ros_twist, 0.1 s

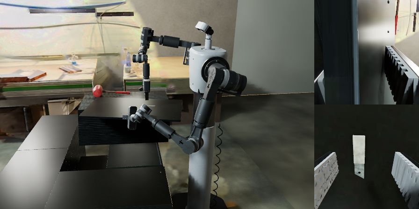R 396 -136 390, 0 0 -100, -1 -100 0, 55. L 527 39 309, 15 -93 -34, -8 -36 93, 34. Camera 534 1775 1031, -10 -93 -34, -99 11 0

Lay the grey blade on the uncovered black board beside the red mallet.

right_twist: {linear: {x: -0.038, y: 0.009, z: 0.004}, angular: {x: 0.00, y: 0.00, z: 0.00}}
right_gripper: {position: 0.056}
left_twist: {linear: {x: 0.000, y: 0.000, z: 0.000}, angular: {x: 0.00, y: 0.00, z: 0.00}}
left_gripper: {position: 0.000}
